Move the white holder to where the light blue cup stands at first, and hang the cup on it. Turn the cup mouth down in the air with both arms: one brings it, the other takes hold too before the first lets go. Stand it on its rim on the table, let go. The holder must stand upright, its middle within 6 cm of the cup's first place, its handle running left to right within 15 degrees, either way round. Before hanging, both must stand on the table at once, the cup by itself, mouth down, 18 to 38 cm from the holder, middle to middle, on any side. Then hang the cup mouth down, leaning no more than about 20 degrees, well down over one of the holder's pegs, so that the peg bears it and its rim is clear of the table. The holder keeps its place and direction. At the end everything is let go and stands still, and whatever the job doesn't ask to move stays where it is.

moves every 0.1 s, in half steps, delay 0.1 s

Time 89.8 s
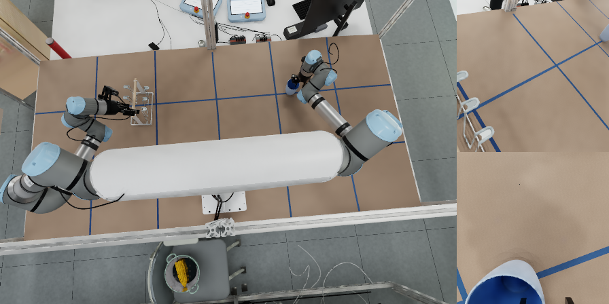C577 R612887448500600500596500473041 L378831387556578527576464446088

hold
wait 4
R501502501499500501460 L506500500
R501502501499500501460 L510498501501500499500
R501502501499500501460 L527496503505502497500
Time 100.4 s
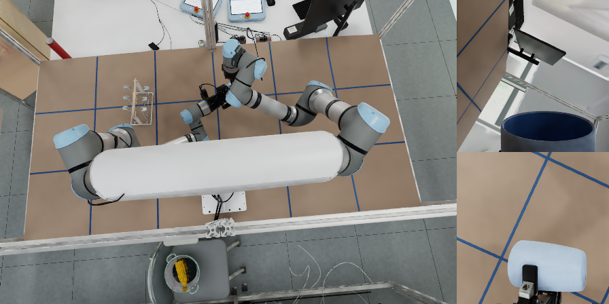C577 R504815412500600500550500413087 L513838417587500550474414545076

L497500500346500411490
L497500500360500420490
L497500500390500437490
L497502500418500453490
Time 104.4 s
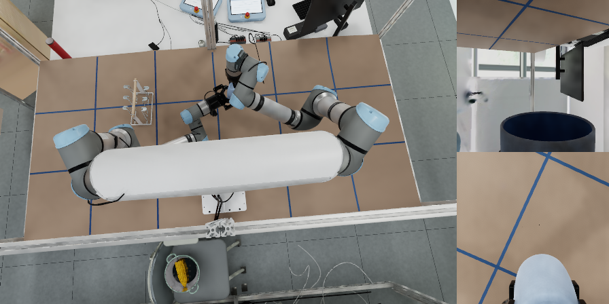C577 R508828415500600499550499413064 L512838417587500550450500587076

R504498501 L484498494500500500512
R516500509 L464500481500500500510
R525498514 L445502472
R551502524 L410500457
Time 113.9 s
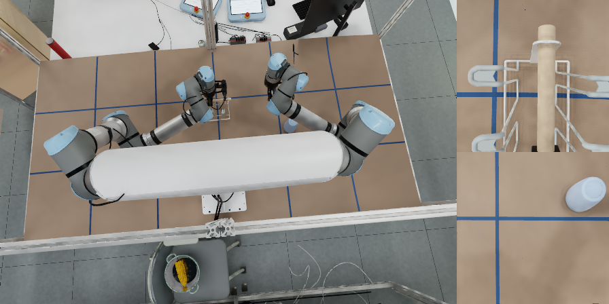C577 R555841413500600500508500400087 L475864411500600500509500400017

L530510497
L517504496
L510502498
L507500498
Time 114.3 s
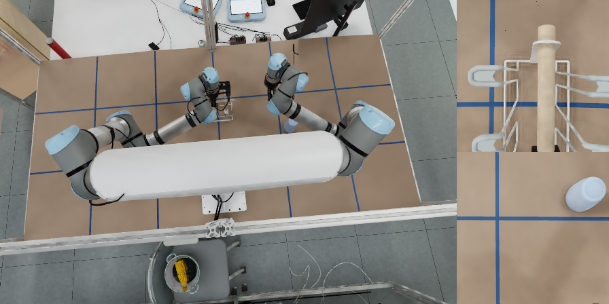C577 R555841413500600500508500400087 L479866411500600500509500400017

L504498498
hold
hold
hold
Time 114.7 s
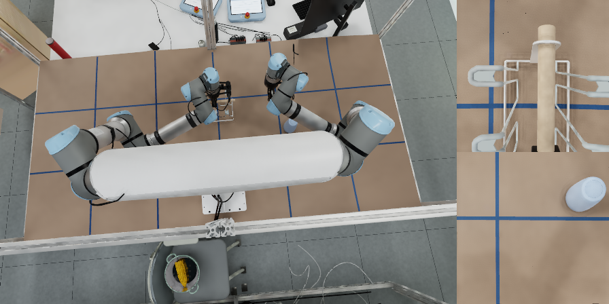C577 R555841413500600500508500400087 L480866410500600500509500400017

L500506500
L500514500
L500520500
L499526501
L496524502
L494520500
L494514500
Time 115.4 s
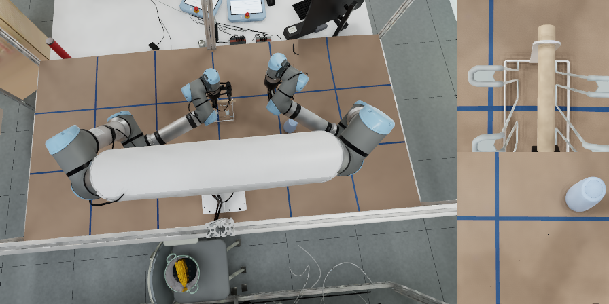C577 R555841413500600500508500400087 L481868411500600500509500400017

L494510500
L494506500
L497504500
hold
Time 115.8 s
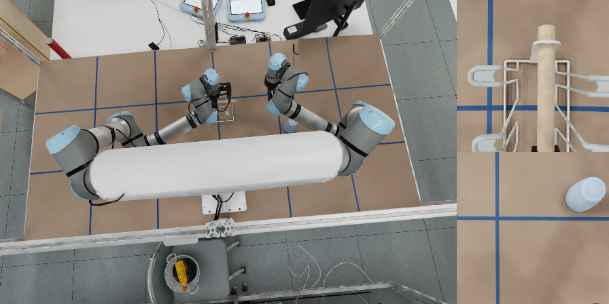C577 R555841413500600500508500400087 L480869411500600500509500400017

hold
hold
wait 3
R500500500500500500460 L500496500500502500534
R500500500500500500460 L500494500500502500534
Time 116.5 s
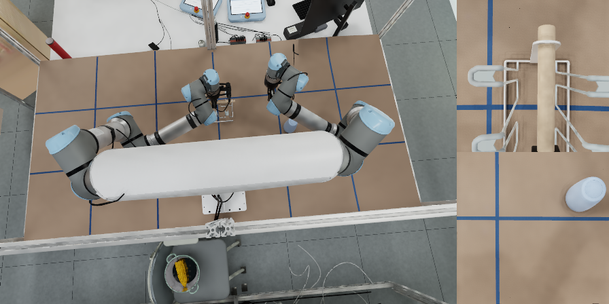C577 R555841413500600500508500400087 L480869411500600500509500400017

R500500500500500500460 L500492500500502500534
L501490501500500500534
R500500500500500500467 L501476501500500500524
R500500500500500500483 L501464501501500499508
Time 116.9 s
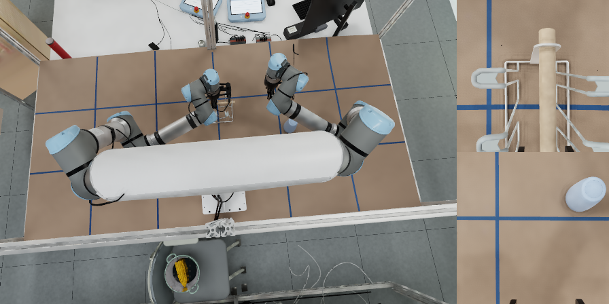C577 R555841413500600500508500400054 L480869410500600500508500400046

R492502500 L493438502
R482502500 L484418499
R456508501 L462410498
R431510500 L442410496
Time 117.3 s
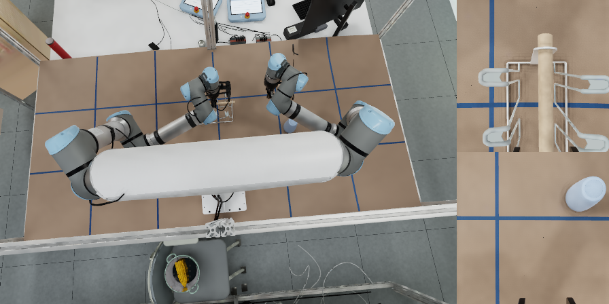C577 R555841413500600500508500400044 L479863410500600500508500400050

R395518497 L406422491
R365522497 L373438489
R334526496 L340448483
R314530495 L316454480
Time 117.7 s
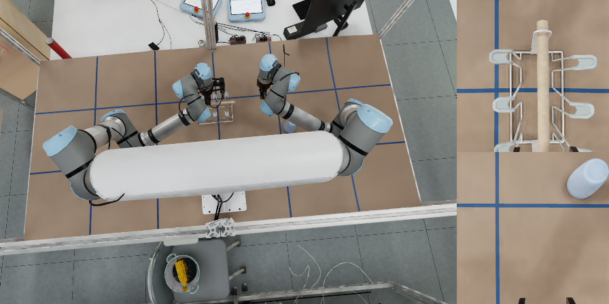C577 R541844413500600500508500400044 L468852409500600500508500400050

R299532494 L299458478
R291534493 L290458476
R289534493 L285458476
R289534493 L285458476
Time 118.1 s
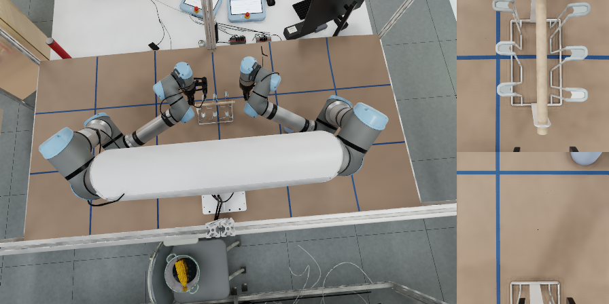C577 R521848412501600500508500400044 L447848407500600500508500400050

R303536492 L288458476
R317536492 L290458476
R341542492 L308462478
R359548492 L323466478
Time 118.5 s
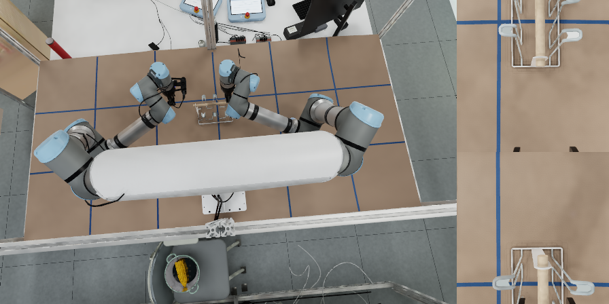C577 R497852412501600500508500400044 L422843404500600500508500400050

R383552492 L350470481
R403554494 L372474484
R427544494 L403480488
R447536496 L427486491
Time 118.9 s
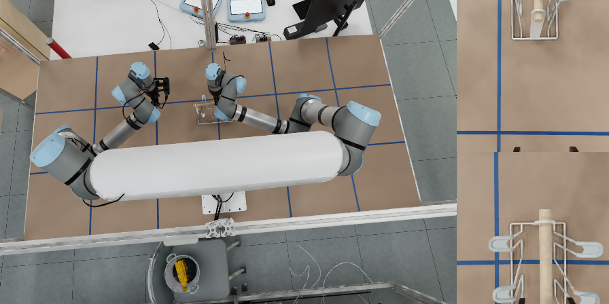C577 R483858411501600500508500400044 L403839402500600500508500400050

R464524498 L454492494
R479514500 L473494497
R487506499 L484496499
R493502499 L492498500
